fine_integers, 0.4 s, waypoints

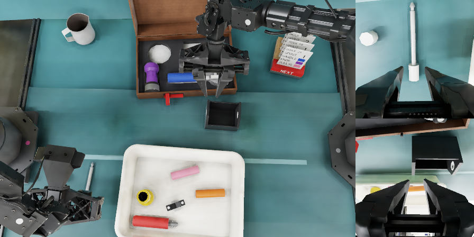R 125 -72 106, -50 1 -87, -4 -100 1, 20. L -125 234 61, 21 -3 -98, -11 -99 1, 30. Camera -159 -11 792, 30 3 -95, 2 -100 -2
12450,-7155,10641,30318,-653,-8129,2007,-12538,23351,6141,30975,-1689,3341,2952

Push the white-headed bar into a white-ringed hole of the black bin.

12564,-7160,10702,30344,-716,-8116,1992,-10764,24376,3140,31525,-1449,3991,2812
